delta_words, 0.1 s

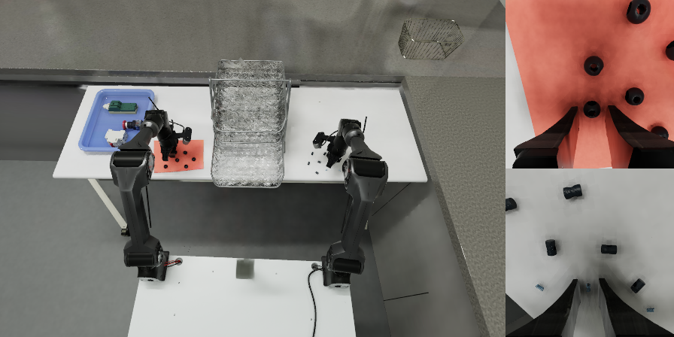R 322 966 567, 0 100 1, 53 -1 85, 17. L -319 963 601, 0 100 0, 1 0 -100, 29. Camera 978, 0 88 48, 100 0 0

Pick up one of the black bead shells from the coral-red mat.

R left 1 down 2 near 1 tipaway 0 close 1
